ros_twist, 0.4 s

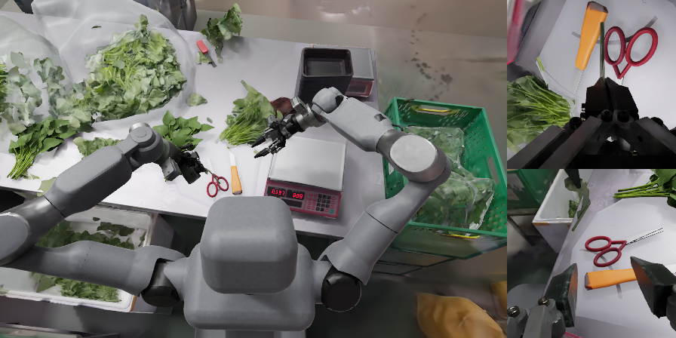R 449 -5 221, -26 77 -58, 97 21 -16, 49. L 383 174 189, 21 -40 -89, -44 77 -45, 3. Camera -86 -6 1095, 47 1 -88, 2 -100 0

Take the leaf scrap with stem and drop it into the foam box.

right_twist: {linear: {x: 0.004, y: -0.016, z: 0.010}, angular: {x: 0.00, y: 0.00, z: 0.00}}
right_gripper: {position: 0.050}
left_twist: {linear: {x: -0.059, y: 0.126, z: -0.042}, angular: {x: 0.16, y: 0.21, z: 0.27}}
left_gripper: {position: 0.000}
